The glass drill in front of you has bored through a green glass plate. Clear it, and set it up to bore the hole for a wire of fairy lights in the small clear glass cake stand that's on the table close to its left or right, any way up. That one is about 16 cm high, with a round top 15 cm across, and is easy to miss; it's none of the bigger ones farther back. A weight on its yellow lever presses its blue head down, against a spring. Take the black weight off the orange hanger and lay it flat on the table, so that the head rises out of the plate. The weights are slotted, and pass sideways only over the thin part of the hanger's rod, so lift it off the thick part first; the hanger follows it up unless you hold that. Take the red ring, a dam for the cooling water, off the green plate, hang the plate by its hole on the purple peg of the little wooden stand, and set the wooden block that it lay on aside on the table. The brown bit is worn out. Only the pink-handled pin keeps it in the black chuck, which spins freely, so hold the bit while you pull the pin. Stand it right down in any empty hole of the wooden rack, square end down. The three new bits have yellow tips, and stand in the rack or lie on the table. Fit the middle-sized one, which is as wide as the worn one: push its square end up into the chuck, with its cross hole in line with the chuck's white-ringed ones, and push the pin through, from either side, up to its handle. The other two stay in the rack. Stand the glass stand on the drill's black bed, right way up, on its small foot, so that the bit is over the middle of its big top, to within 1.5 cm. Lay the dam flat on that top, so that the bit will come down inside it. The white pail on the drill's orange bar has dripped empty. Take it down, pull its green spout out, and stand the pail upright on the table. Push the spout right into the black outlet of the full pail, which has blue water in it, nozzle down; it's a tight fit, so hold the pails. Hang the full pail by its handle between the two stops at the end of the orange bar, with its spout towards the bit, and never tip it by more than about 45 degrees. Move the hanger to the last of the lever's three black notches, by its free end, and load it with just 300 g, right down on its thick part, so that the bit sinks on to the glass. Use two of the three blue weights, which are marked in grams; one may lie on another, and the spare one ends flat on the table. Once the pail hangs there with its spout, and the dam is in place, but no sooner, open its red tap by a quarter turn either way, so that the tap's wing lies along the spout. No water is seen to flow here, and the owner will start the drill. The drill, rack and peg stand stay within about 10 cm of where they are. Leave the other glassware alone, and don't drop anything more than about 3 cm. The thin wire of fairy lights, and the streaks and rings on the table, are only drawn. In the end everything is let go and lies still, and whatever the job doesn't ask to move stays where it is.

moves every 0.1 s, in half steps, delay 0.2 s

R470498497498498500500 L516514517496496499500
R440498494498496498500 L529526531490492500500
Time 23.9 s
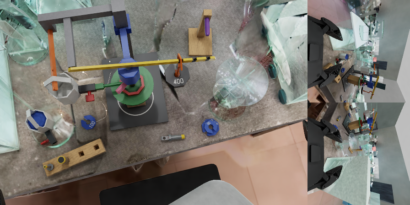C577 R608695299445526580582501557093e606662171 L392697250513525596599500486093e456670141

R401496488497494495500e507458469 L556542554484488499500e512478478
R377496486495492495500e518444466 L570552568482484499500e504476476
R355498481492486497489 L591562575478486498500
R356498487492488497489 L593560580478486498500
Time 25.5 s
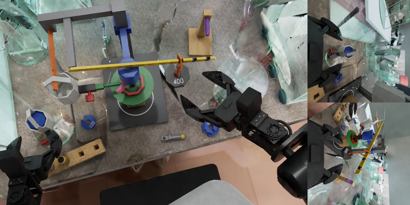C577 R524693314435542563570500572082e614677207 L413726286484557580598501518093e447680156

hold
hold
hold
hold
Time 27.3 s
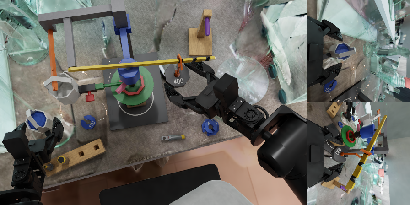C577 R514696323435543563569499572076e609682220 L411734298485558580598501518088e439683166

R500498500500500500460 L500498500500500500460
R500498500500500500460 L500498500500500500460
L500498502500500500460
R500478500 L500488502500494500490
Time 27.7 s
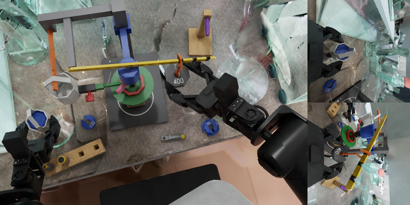C577 R514696323435543563569499572069e609682220 L411734298485557581598501517069e439683166

R500456500 L502476502500486500490
R499422504 L507478505502470500490
R499402508 L511480510504456501490
R498390512506502503490 L525490510505450497490e586526534
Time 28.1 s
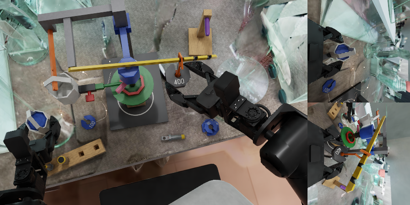C577 R514693322435545561569500573069e606683223 L410733297478559578597502526069e443684167

R498390512506502503490 L528490513507446497490e580520543
R498388512508502503490 L526492512504448499490
R500388512508502503490e484472611 L528496513502450498490
R503414496508502503490 L522494512504458499490e507510546
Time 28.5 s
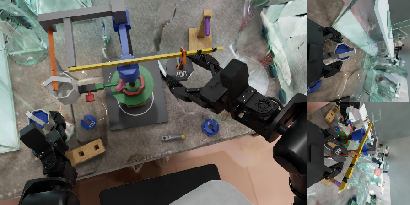C577 R514676322435546561569501573069e597685235 L412732297449557564579503561069e459689174

R515440482e546462556 L520496513502468498490e490508539
R520460453e555472513 L511508510500484500490
R519480430e565482476 L506514511502496500490
R510528435499502494490 L500510502
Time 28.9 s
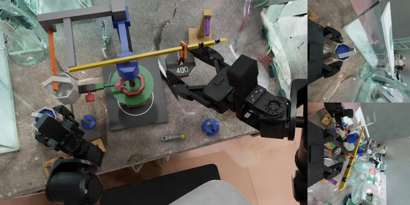C577 R514663318435543563569499572069e598682246 L415733297434558547559501581069e463691182

R504560450498504488490 Le458500499
R494596465495506481490e524502451 Le445500499
R484622471492508476490e531494460 L499498504
R490640464490506472490 L501498504
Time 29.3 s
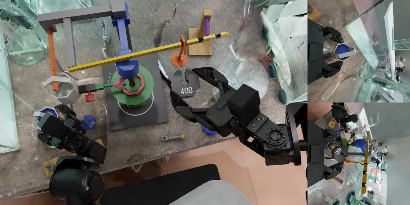C577 R516669308440547565572495570069e604681238 L416734298433558546557501582069e460691183

R493640458490504474490 Le463498502
R511636459491506480490 Le449496502
R525636459492506487490e578454454
R537640472495506493490e580444456
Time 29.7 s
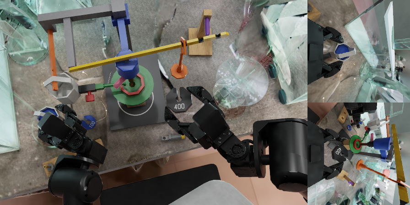C577 R516695304454559566575485565069e610680230 L416734298433558547558501582069e455691183

R539644486496506497490 Le459494504
R538628504498506500490 Le451494504
R533610522497508504490 L496498499
R525566571502510511490
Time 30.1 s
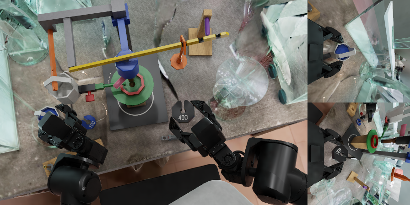C577 R522721302459561568578485561069e622672221 L416734299433557547558501582069e450690183

R515534608507510517490
R495504631514510525490
R482502627514510527490e437546516 Le471494503
R479514590511508520490e438544508 Le473494504
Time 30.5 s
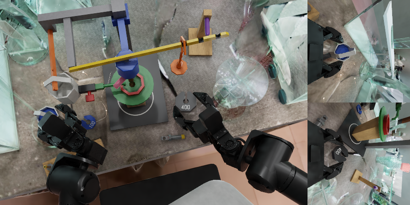C577 R525734313457557570582491557069e621673221 L416734298433557547558501581069e448690184

R484522560510506514490
R492528527505502507490
R494530509
R497514504
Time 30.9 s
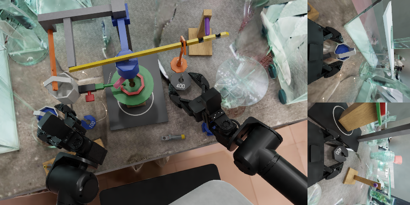C577 R521738332453544577585499552069e610681223 L415734298433557547558501581069e444689184

R497498504
R500496502
hold
hold
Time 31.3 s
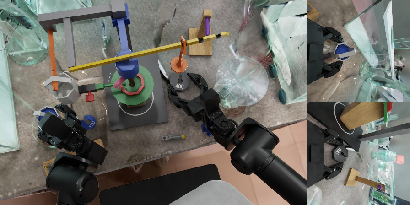C577 R521741333453543577585499552069e608682224 L416734298433557547558501582069e444689184

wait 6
R498498502500500500514 L500500500500500500520
R498498502500500500513 L500500500500500500520
R500500500500500500512 L500500500500500500518
R503510494498500500506 L500502498500500500509
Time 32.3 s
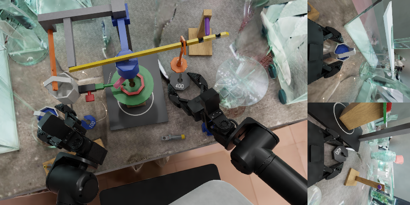C577 R520740334453543577585499552072e608682224 L415734298433557547558501582075e444689184

R503510494
R503508496
R502506498
R500504498
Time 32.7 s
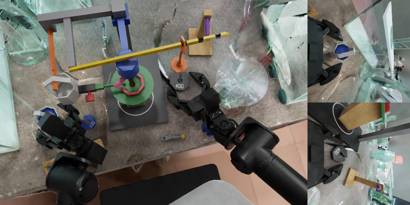C577 R520740334453542577585499552081e608682224 L415734298433557547558501582088e444689184

R508484485 L516486488
R515464472 L532470477
R525456457502502500500 L547456471
R531458446504502503500 L554450468502502500500
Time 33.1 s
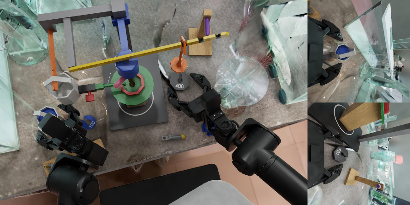C577 R522738332453543577585500552081e610681222 L417732297432557547557501582088e444689183

R545476420505500505500 L556436466510518504500
R558490404507502505500 L556428464517532509500
R564506391506502503468 L551418462520542513500e454452397
R564504389506502503468 L556416466522546514500e443438400
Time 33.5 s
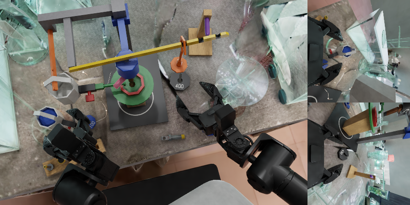C577 R529730320453538580586500551081e619674213 L427720291435553555564499577088e443687174

R564504391506502503474e527444419 L548414481522546516500
R564506393506502503489e516448424 L546416501522548516500
R557508410504502503500 L539416524522546516500
R546510426502502500500 L530418541522542516500
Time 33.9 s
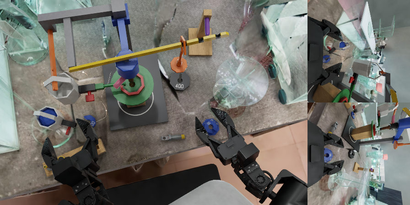C577 R541728299453530583587500550052e627663198 L438702287453535581586495551088e430675158

R532504452 L521428544520534513500e454470511
R522506467500500500500 L516440539517528511500e466478511
R510500485 L508460526511518508500
R503502494 L501472518507512505500
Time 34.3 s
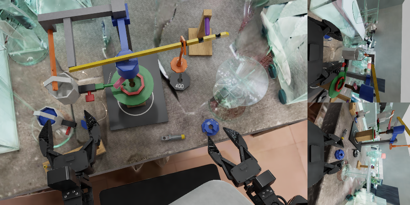C577 R549729286453529584587500549050e629656191 L444688294475520595597498526088e417667158

L500486510504506503500
Re495502493 L495496503
Re495502493
hold
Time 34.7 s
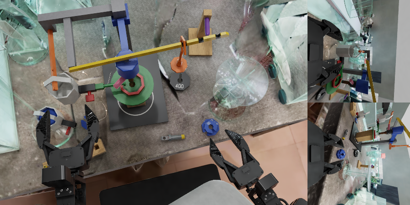C577 R550729284453528584587500549050e629655190 L446682298484514598599500516088e413664160

hold
hold
R491512517 L494502523
R485526532 L489504545
R484530536 L487504557
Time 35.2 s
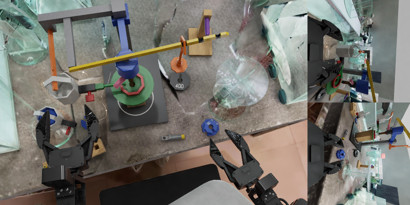C577 R550730285453528584587500549050e628656190 L446682298484514598599501516088e413665161

R485530532 L489504559500502500500
R488524524 L490504549
R489518517 L492502539
R495510507500502500460 L499502520498500500460
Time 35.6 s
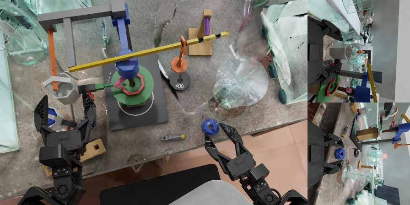C577 R547735291453528584587500549050e624662192 L443683309485514598599501515088e414670168

R498506502500500500460 L501500506498500500460
R498502500500500500460 L502498500500500500460e509506497
R498502500500500500461 L502498500500500500460e509506497
R500502500500500500461 L502498500500500498460
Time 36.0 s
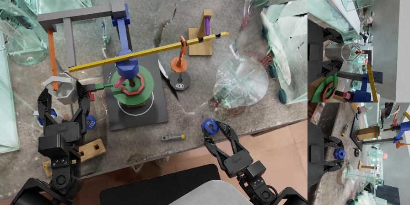C577 R546737293453528584587500549040e623665192 L442684312485515598599502515065e415672171

R500502500500500500461 L502498500500500498460
L502498500502500498460
R493480503 L500474500
R489458506500504500490 L500452500
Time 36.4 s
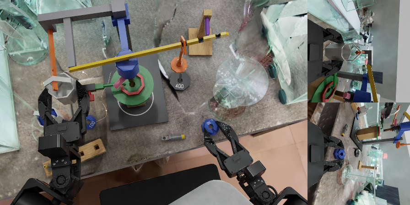C577 R546737293453528584587500549040e622665192 L442684312485514598599502515064e415672171

R462464536502514500490 L502454476
R434490560502522500490 L506474452
R411494575503528505490e389584496 L511504431
R408496580503530505490e373584508 L513508421
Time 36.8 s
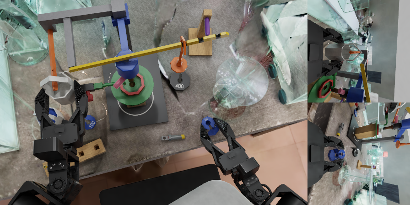C577 R542734297460529587591498542040e619667192 L443678309485514598599501515064e414670169

R431508562501522504490 L512538425
R453516543502514502490 L511564433e529476436
R481530519500506500490 L509580443496498499490e535490449
R491528507e494512527 L504574450496496497490
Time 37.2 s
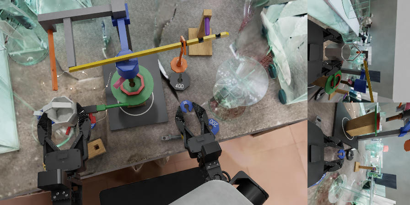C577 R527735310475528593597499526040e599681194 L445681295485512598599501515064e414662157

R502518502e510506524 L503550468
R499502504 L503536478
L502514490
L503506496
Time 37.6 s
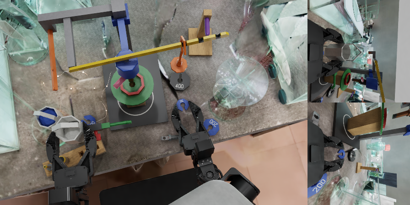C577 R525740311477528593597500524040e596684197 L446693287484514598599501516064e419661150

hold
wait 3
R500502500500500500515
R500502500500500500515
R500500500500500500513
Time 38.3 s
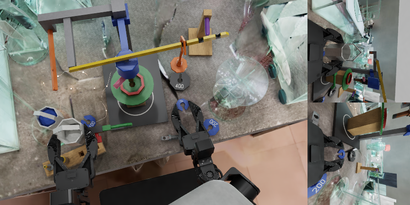C577 R525740312476528593597500525040e597684198 L446695286484514598599501516064e419661149

R500498500500500500506
hold
hold
hold
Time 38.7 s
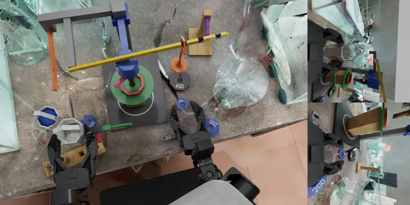C577 R525740312477528593597500525053e597684198 L446695286484514598599501516064e419661149

hold
R505484481
R508466463
R494454450498488498500
R480448446497476495500
R464440448495460491500
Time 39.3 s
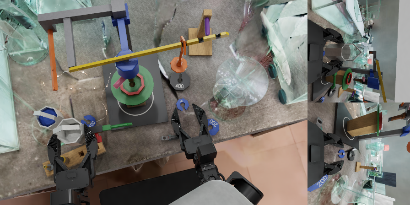C577 R525735307476528593597499526053e601681195 L446695286484514598599501516064e419661149

R448436447492450489500
R445430453492446489500
R444428455494446489500
R446428457496446487481
